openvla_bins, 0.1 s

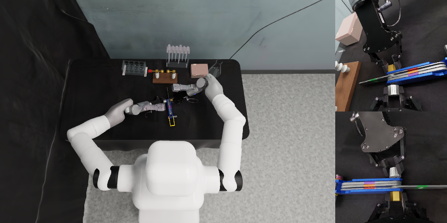R 35 -78 1322, -72 32 61, -14 -93 33, 21. L -28 -66 1314, 70 -22 67, 12 97 19, 21. Camera 1245, 1 -33 -94

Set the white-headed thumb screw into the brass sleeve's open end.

128 128 128 128 128 128 0 128 129 128 128 128 128 126
